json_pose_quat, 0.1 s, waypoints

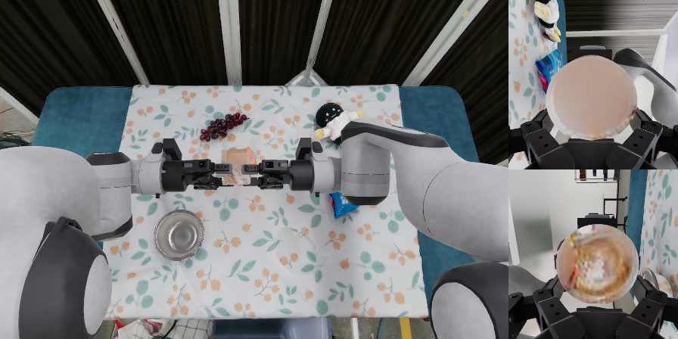R 495 41 181, -9 100 1, 0 1 -100, 79. L 493 76 183, 8 -100 -1, 1 0 100, 85. Camera 253 5 865, 36 2 -93, 7 -100 0
{"right": {"position": [0.495, 0.041, 0.181], "rotation": [0.708, -0.704, -0.031, 0.033], "gripper": 0.079}, "left": {"position": [0.493, 0.076, 0.183], "rotation": [0.705, 0.708, 0.033, 0.027], "gripper": 0.085}}

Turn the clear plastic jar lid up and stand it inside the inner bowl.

{"right": {"rotation": [0.707, -0.706, -0.030, 0.032], "gripper": 0.039}, "left": {"position": [0.493, 0.076, 0.182], "rotation": [0.703, 0.710, 0.030, 0.028], "gripper": 0.040}}
